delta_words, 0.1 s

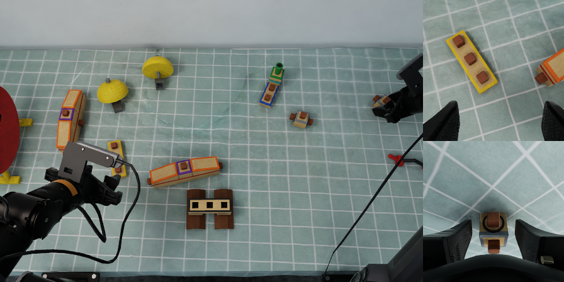R 444 831 465, -32 87 38, -78 -1 -63, 55. L -220 703 232, 19 82 54, 94 0 -34, 55. Camera 852, 0 92 40, 100 0 0

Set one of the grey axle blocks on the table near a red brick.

R right 0 open 1 L right 0 open 1
